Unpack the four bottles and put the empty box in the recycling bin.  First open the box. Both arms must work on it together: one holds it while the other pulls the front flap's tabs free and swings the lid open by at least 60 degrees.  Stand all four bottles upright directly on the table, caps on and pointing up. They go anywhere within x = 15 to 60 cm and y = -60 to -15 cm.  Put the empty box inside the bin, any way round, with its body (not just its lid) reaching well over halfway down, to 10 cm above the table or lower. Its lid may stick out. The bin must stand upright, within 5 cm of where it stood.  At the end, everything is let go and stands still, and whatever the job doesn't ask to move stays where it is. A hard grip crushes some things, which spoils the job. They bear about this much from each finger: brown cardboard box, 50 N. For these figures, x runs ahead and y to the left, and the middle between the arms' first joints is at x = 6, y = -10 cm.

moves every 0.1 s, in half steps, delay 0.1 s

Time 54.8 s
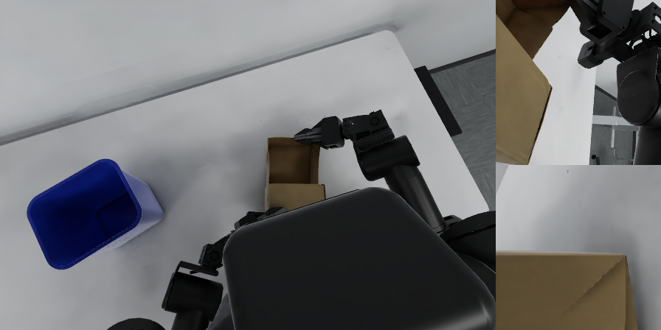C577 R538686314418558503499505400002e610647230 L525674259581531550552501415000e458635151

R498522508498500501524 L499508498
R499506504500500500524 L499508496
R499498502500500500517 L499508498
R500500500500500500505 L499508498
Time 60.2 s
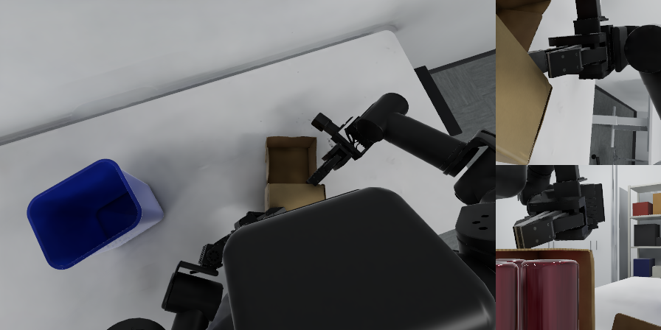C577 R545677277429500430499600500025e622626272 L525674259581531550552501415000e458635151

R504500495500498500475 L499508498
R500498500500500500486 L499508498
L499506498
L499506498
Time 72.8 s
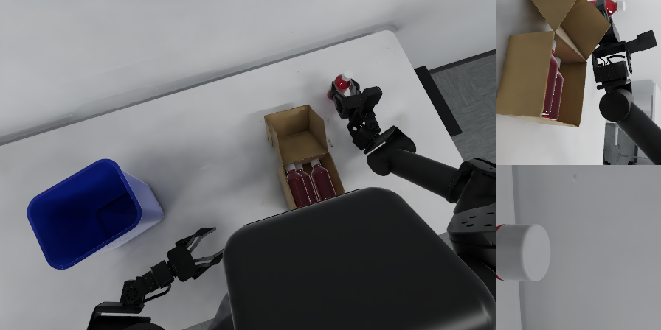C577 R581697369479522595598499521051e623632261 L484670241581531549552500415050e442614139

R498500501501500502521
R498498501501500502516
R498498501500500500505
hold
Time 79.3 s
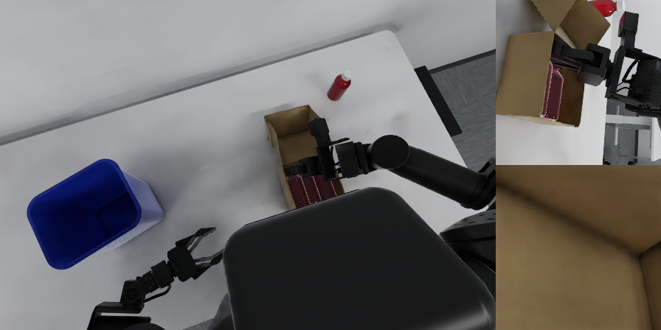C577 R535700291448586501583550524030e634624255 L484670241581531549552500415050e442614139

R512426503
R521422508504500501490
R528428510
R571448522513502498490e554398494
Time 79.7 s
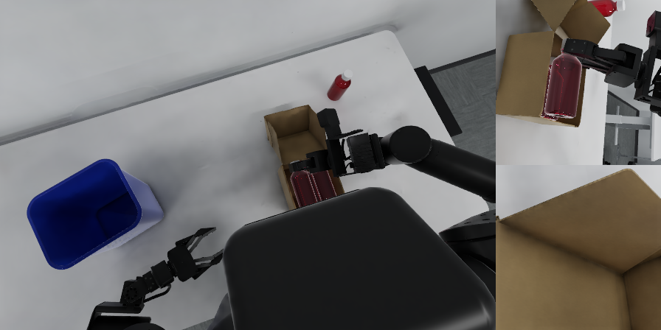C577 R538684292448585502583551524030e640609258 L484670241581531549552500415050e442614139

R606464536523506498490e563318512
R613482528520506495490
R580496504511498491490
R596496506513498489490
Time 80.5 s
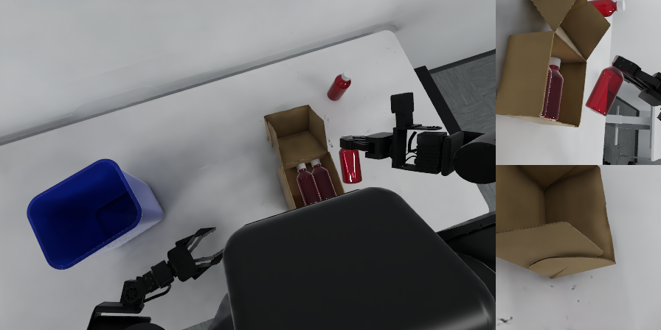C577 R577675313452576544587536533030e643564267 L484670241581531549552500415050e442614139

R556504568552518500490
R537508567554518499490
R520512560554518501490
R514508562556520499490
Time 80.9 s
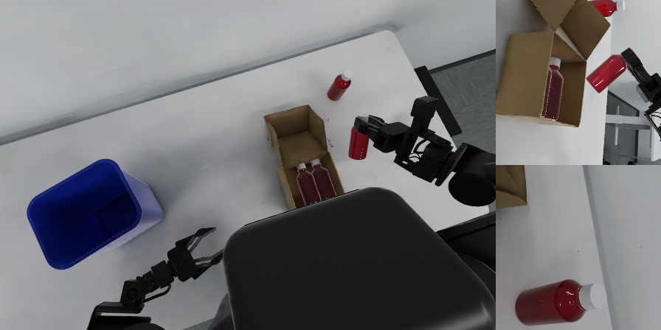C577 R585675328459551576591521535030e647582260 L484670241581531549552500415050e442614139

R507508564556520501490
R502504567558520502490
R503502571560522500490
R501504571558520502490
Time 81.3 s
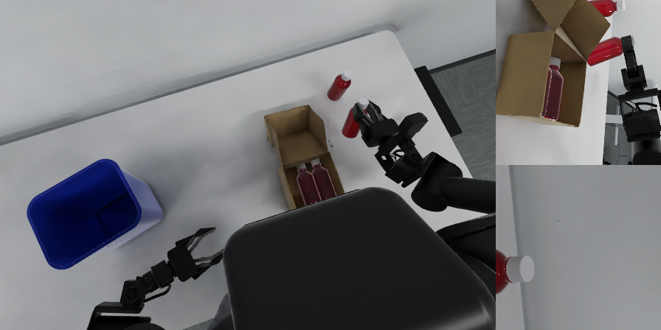C577 R586676341471513595596506529030e641613251 L484670241581531549552500415050e442614139

R500514565549518502490
R500522560541516501490e374628497
R498534545523510500490
R502544530506506500490
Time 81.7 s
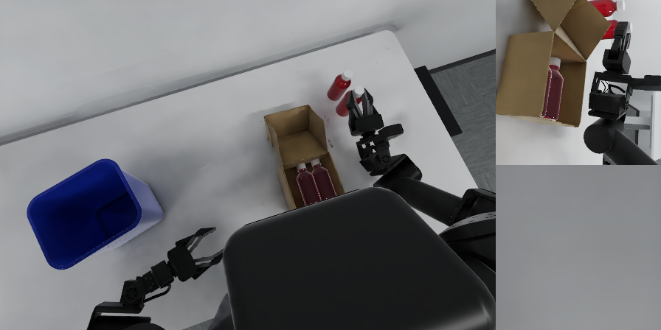C577 R585681352479486597598500521030e623637248 L484670241581531549552500415050e442614139

R504528516
R502514507
R501504502499502502521
R499500502499502502521
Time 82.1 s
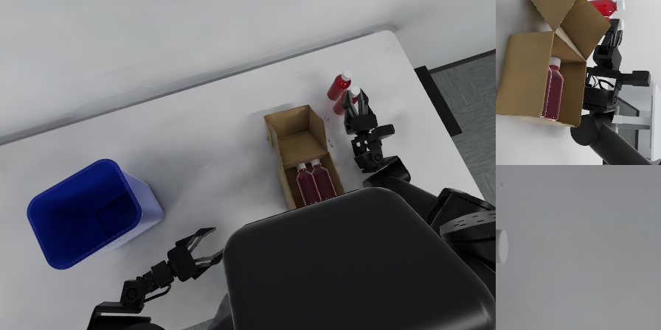C577 R585685354480485597598500520034e615643249 L484670241581531549552500415050e442614139

R499498502500500500515
hold
hold
hold
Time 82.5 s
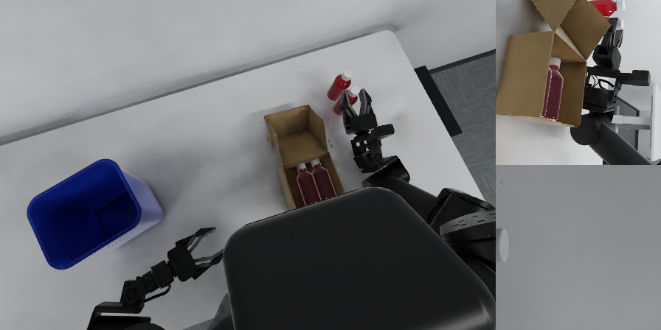C577 R585685354480485597598500520049e617641248 L484670241581531549552500415050e442614139

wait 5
R504488480
R509476461
R512476437485500496500
R508476421471498494500
R498480412455494489500
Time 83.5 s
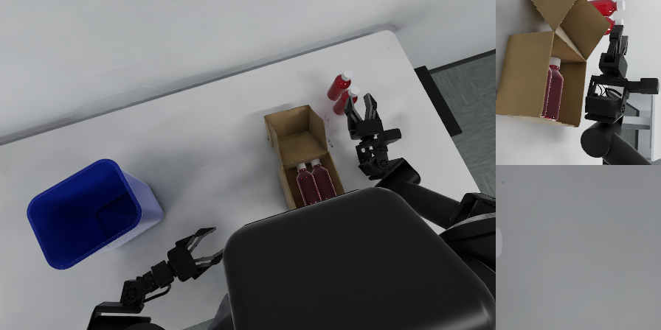C577 R587679344481495598598499519049e630629246 L484670241581531549552500415050e442614139

R496494413439496487500
R489490414437494486500e578334541
R490490412438492484500e546336565
R489490414438494484500
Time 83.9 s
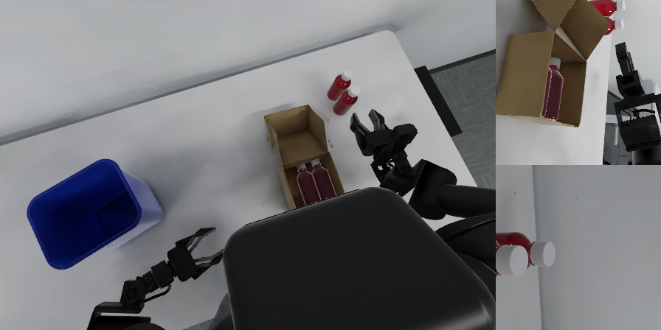C577 R587677327482539590598499521049e646598253 L484670241581531549552500415050e442614139

R487492415438494484500
R477494419440494485500
R473498420440494485500
R455496425442494486500
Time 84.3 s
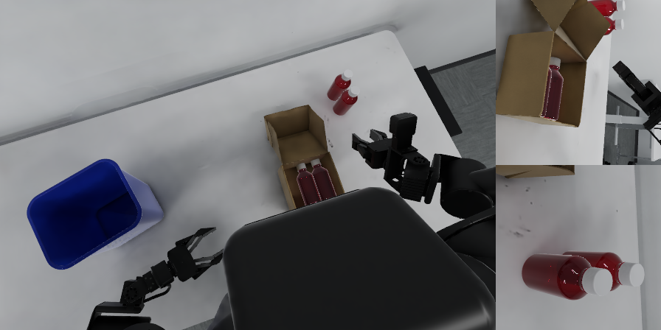C577 R584678309487578561597498523049e644572269 L484670241581531549552500415050e442614139

R443498430444496486500
R418506437445496489500
R400514440447496489500
R386524434443498490507e404536618
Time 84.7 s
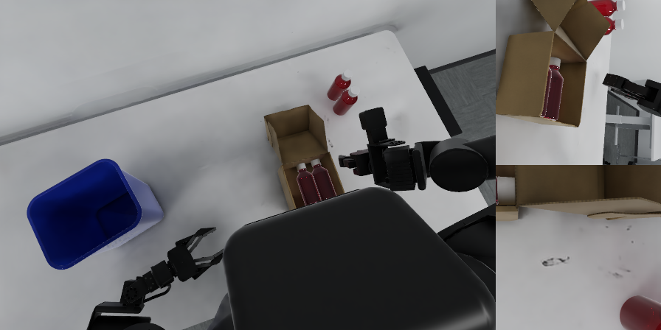C577 R571679296495596526597498526049e634566281 L484670241581531549552500415050e442614139

R375534419434496485507e348518648
R387530428445492489506e353520620
R412524450462492493500e390524573
R462514479483498495500
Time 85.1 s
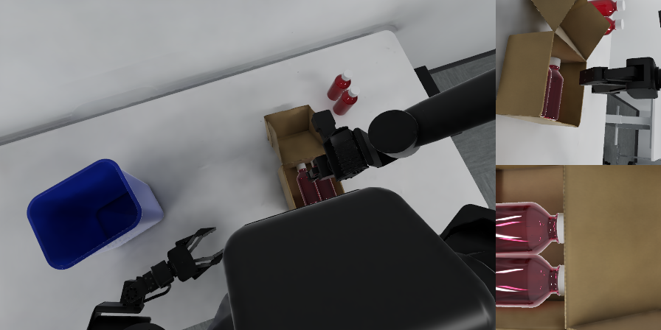C577 R551684282503599488596500528056e615570298 L484670241581531549552500415050e442614139

R490506497
hold
hold
hold
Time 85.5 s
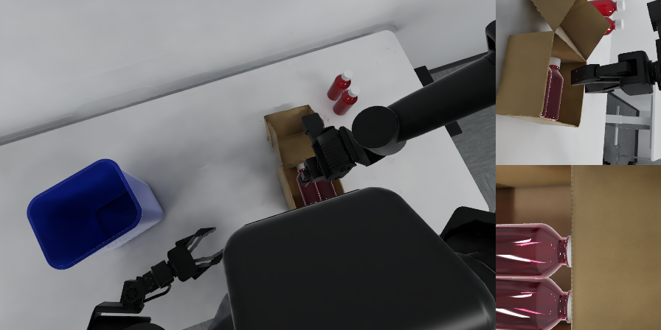C577 R550685282504599487596500528056e609572302 L484670241581531549552500415050e442614139

R499518504494502498500
R498536508490500497500
R497556510492500498500
R496570505492500498500
R500570500495500496500
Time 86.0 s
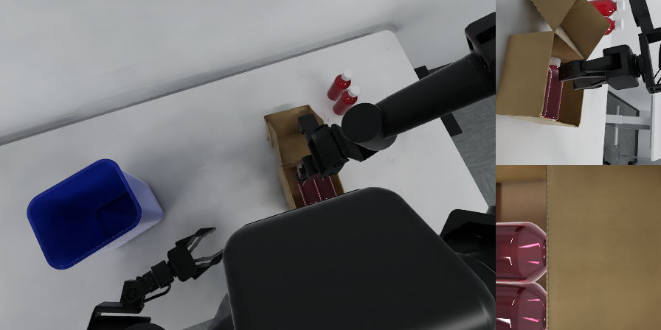C577 R549695283505598481596501528056e605577304 L484670241581531549552500415050e442614139

R500566500e479554507
R493554496e485548502
R488544490
R483532493
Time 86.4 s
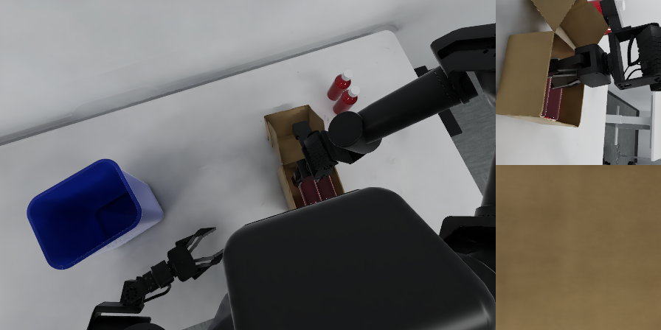C577 R548706283506598480596500528056e600586305 L484670241581531549552500415050e442614139

R485528496
R487522496
R490516497
R496508499500500500493
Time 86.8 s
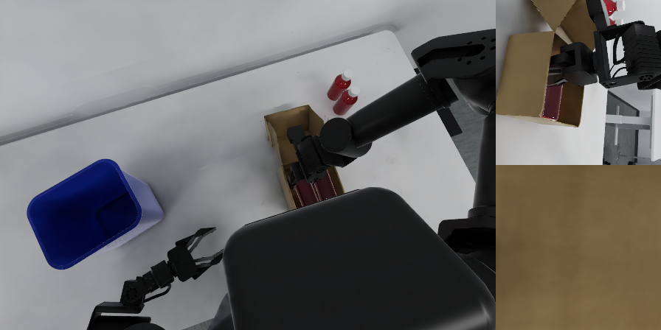C577 R545710282506598480596500528056e596590306 L484670241581531549552500415050e442614139

R498502501500500500493e507508498
R499500502499500502486
R501502502499502502486
R501502502500502500486
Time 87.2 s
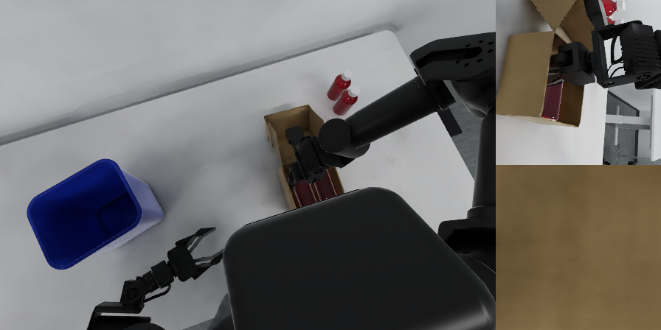C577 R545710282505598480596500528051e597591306 L484670241581531549552500415050e442614139

R501500502500500500493
R501500502500500500493
R501500502500500500493
R499500502
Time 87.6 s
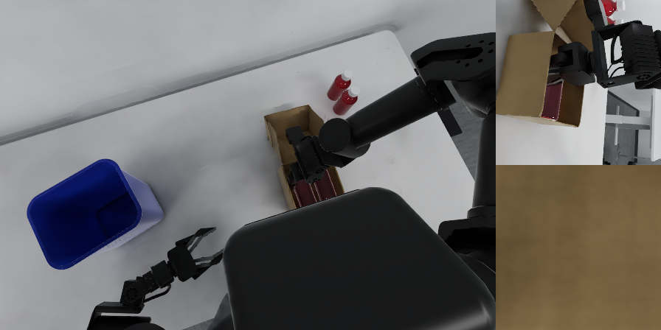C577 R545710282505598480596501528051e597590306 L484670241581531549552500415050e442614139

R500500500
hold
R502482501
R502464501499500502490
R499440498498500506490
R501424496498500508490
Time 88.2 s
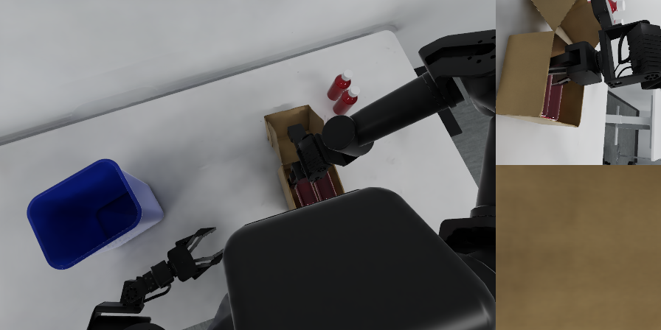C577 R546704282504598480596502528051e601586305 L484670241581531549552500415050e442614139

R501416498497500510490
R500416500498500508490
R513424506502500507490
R526430510506500508490e579470456
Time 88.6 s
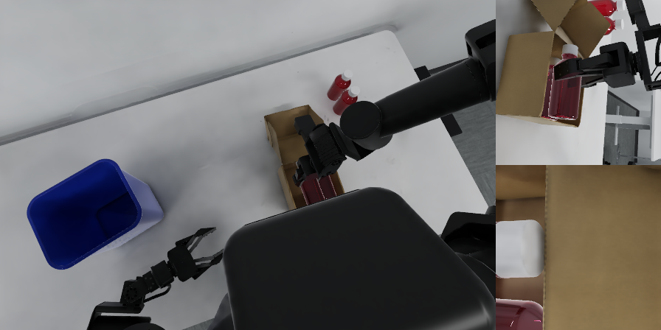C577 R547688283499598479596507528051e614578299 L484670241581531549552500415050e442614139

R570450524517502507490e615482425
R602466535527502508490
R615478543533506509490
R606484551537508510490
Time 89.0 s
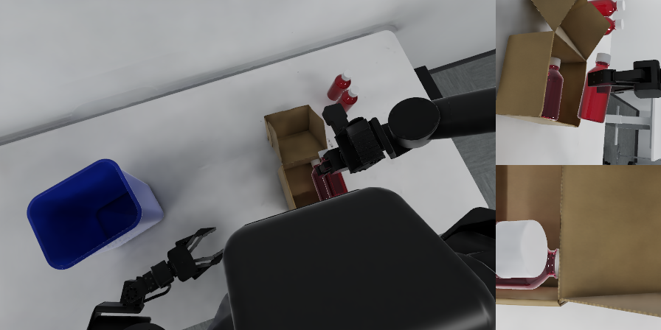C577 R567681290495600498595506530051e635580278 L484670241581531549552500415050e442614139

R596494565545508511490
R586502577552508515490
R565506577554510515490
R552510573556512514490
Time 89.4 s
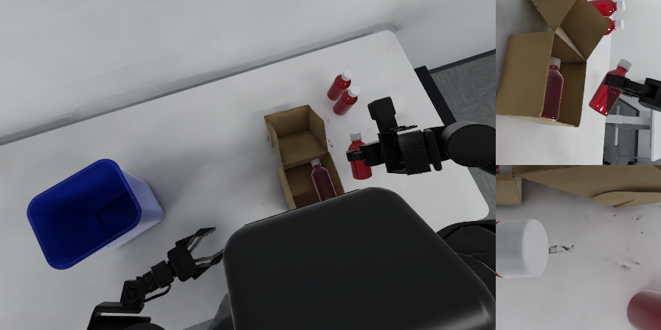C577 R586682307488593535596502527051e650596241 L484670241581531549552500415050e442614139

R529512558556508514490
R517516549554508513490
R506520545554506513490
R504526545554506513490e448580433
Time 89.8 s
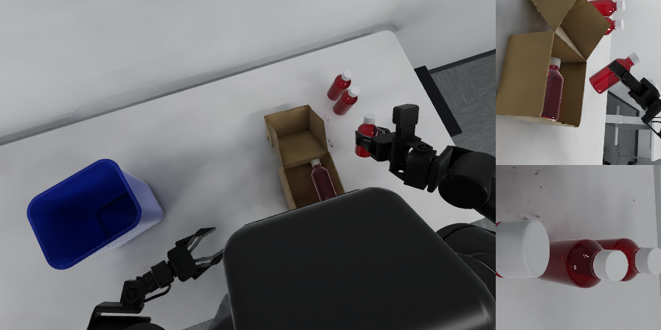C577 R591683321483566573597499523051e644609220 L484670241581531549552500415050e442614139

R497526547554506515490e430600445
R496524551556508516490
R496530551549506512490
R495540548538506511490
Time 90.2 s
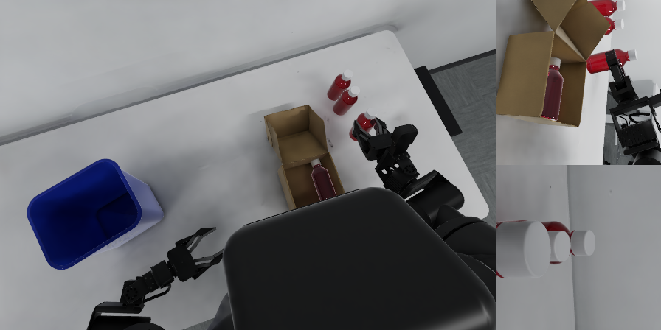C577 R591688331481531593598499520051e631627213 L484670241581531549552500415050e442614139

R492542541521504506490
R490548528506502502490
R493526517
R496514507
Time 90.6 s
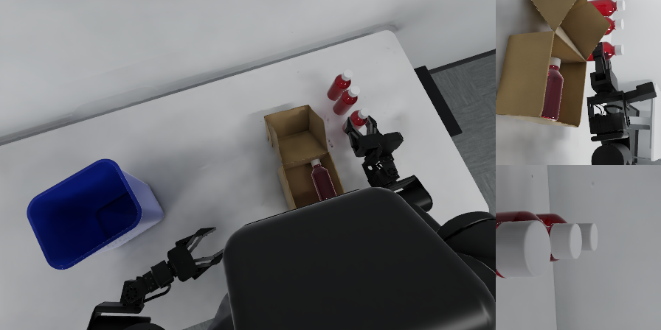C577 R590696336483522596598499518051e621638216 L484670241581531549552500415050e442614139

R499502504500500500521
R498500501500500500521
R498498501500500500516
R498496501501500502505
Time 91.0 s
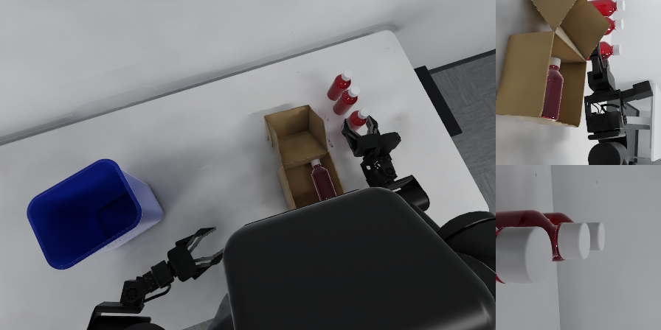C577 R590697337483522596598499518070e620639217 L484670241581531549552500415050e442614139

R498496501
hold
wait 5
R504488480
R507476460
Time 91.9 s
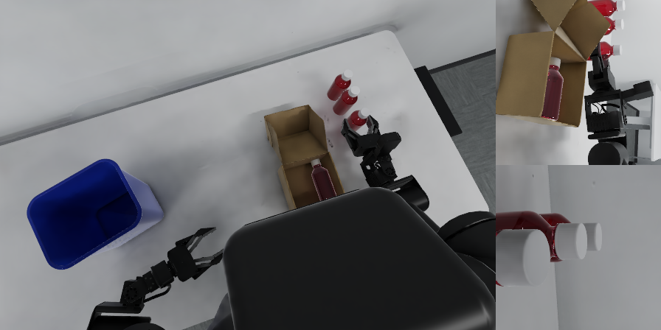C577 R590696336483521596598501518071e622636215 L484670241581531549552500415050e442614139

R505460437483498495500
R500450425467496491500
R485438423454492487500
R478444423442494486500e579384491
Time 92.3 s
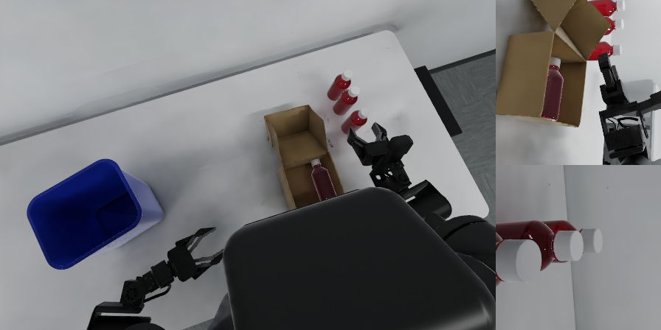C577 R591688322485544589599500517071e633623209 L484670241581531549552500415050e442614139

R466440430442490486500e558412514
R463446433442492484500
R453458439442492484500
R441468446444490484500
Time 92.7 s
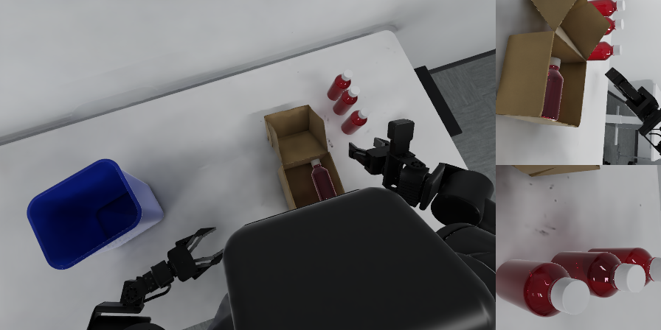C577 R584680305488581557598499520071e644609219 L484670241581531549552500415050e442614139

R427486448444490484495
R414502444442490484495
R408518443438490482493
R406526442437492482500e419584639
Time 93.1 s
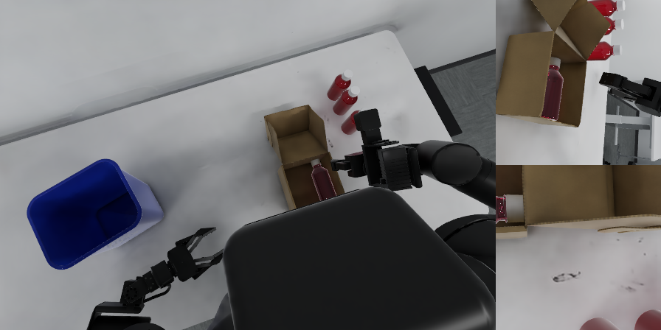C577 R569681292495598519597500525066e643612246 L484670241581531549552500415050e442614139

R411522454448492487500e423558626
R416516466457492490500e433518625
R459506490481494493500e463496579
R489498509
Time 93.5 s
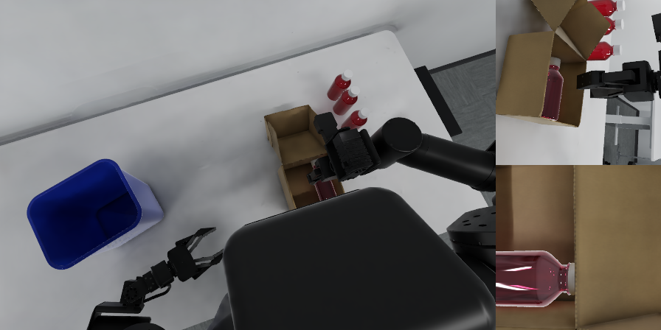C577 R555685283502599489596501528064e634618265 L484670241581531549552500415050e442614139

R500498506
R503500503
R504502501
R504502501
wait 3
R501514502502500492500
R501528504504500485500
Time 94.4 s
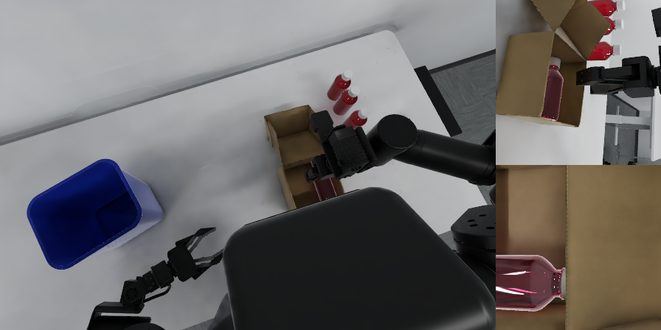C577 R556686284505599491596498528064e631617270 L484670241581531549552500415050e442614139

R495542505507500477500e464482567
R495552509508500471500e446474587
R503550511509498467500
R510544515511496468500
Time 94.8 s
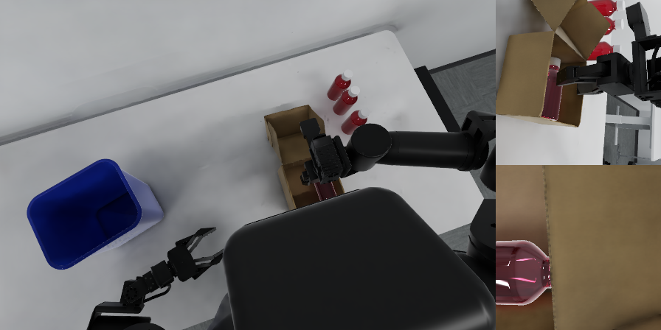C577 R556696285525597494594478525064e623614282 L484670241581531549552500415050e442614139

R516538515511496468500
R519536514511496468500
R515532513509496476500
R512532510504496485500
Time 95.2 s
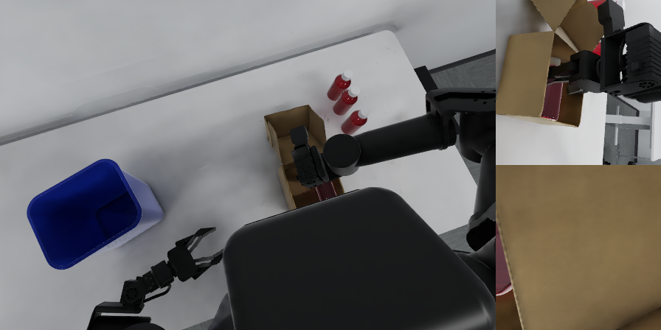C577 R560705287544590502587457524064e611611293 L484670241581531549552500415050e442614139

R501532502499498502500
R491530495496500515500e492482512
R491522493495500517500e496472515
R489518495496498515495
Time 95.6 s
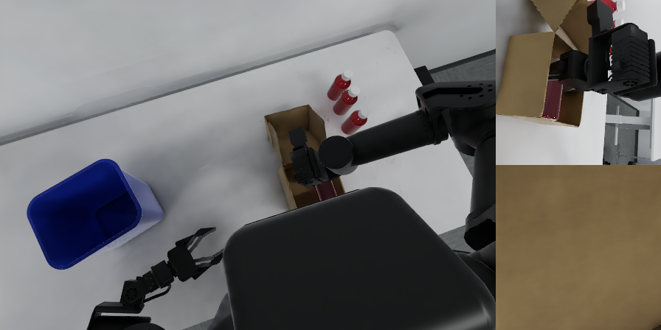C577 R559710287538592500590463525067e607609296 L484670241581531549552500415050e442614139

R498504499498498506493
R499500502499500502486
R498500499499500502486
R498500499500500500486
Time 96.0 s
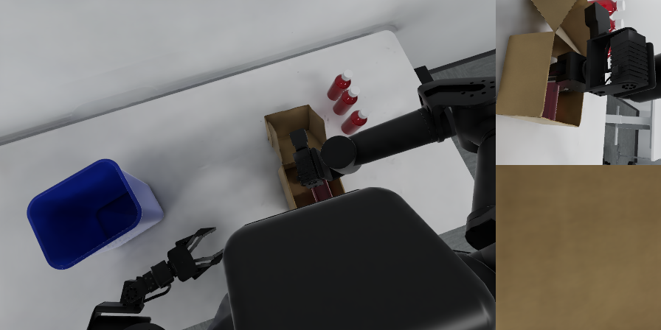C577 R559711287536593499590466526052e608608296 L484670241581531549552500415050e442614139

R500498500500500500486
R498498499500498500493
R498500499500498500493
R498500499500500500493
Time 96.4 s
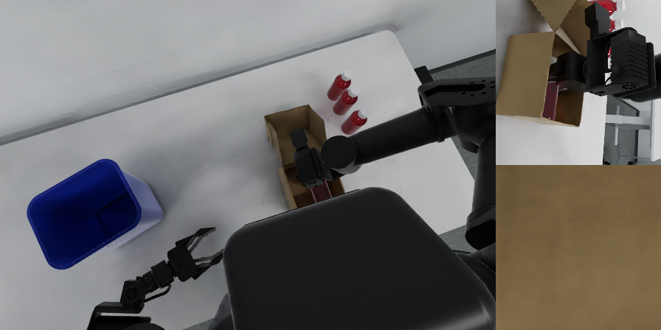C577 R559711287536593500590465526051e609607296 L484670241581531549552500415050e442614139

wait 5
R496482499498500508490
R494464498495500517490
R494440500493500525490
R492424500491500531490
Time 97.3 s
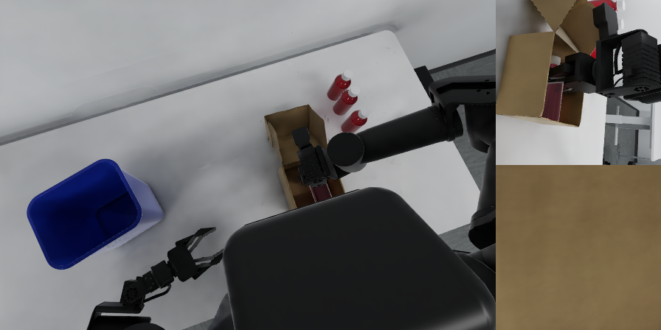C577 R558705285526597496593476528051e615603294 L484670241581531549552500415050e442614139

R489418501492502535490
R491418504493502533490
R502422507498502530490
R511426512504502530490
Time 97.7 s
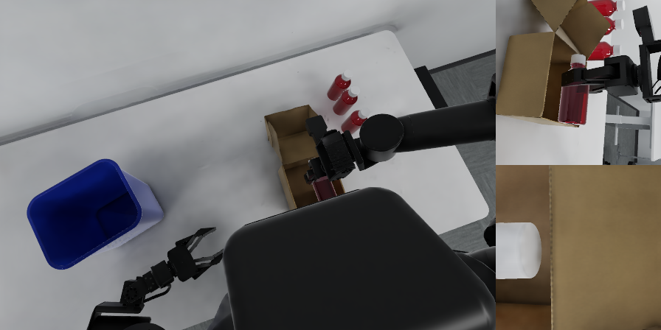C577 R555688285501599490596502528051e631593284 L484670241581531549552500415050e442614139

R560446532527504522490
R600462549550506514490
R610480552555510511490
R601492556557510512490
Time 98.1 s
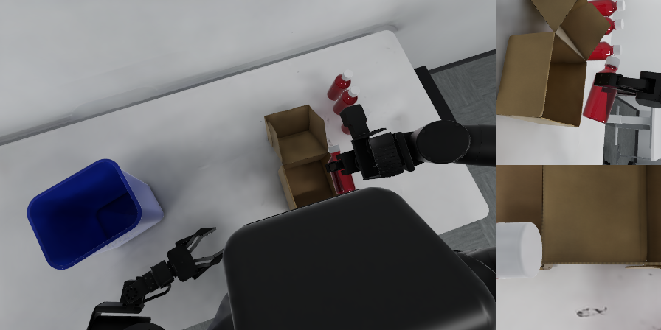C577 R571680295487597522596506528051e646585262 L484670241581531549552500415050e442614139

R592506555557510510490
R584514549554510509490e514470435
R568522538554508509490e501488488
R559532525554506509490
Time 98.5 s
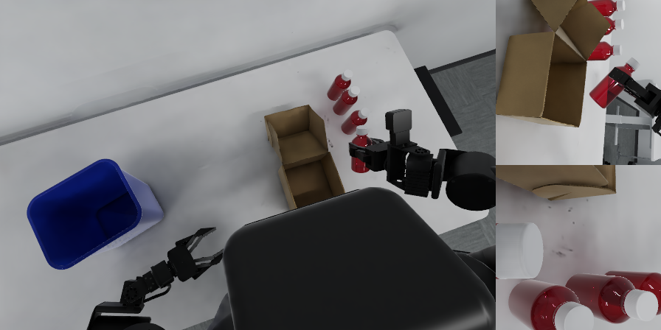C577 R587679311482574565597502524051e651583248 L484670241581531549552500415050e442614139

R540538511551506510490
R532538511548506505490
R513532499528500504490
R504534499530496504490
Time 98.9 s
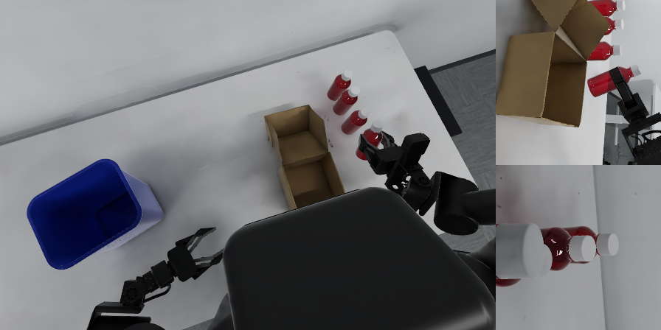C577 R593684315481547586598501521051e645596261 L484670241581531549552500415050e442614139

R512524516550502508490
R501546513545498509490
R501554513540500507490e437630474
R501554511522502502490e460592459
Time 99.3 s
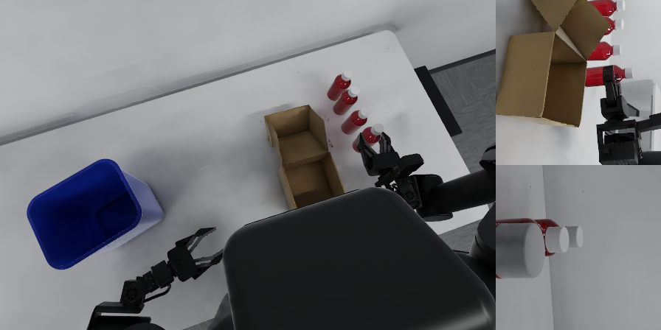C577 R594688321481513597598501520051e632616270 L484670241581531549552500415050e442614139

R507558506
R501538502
R496518499
R501508498500498500521e507504481
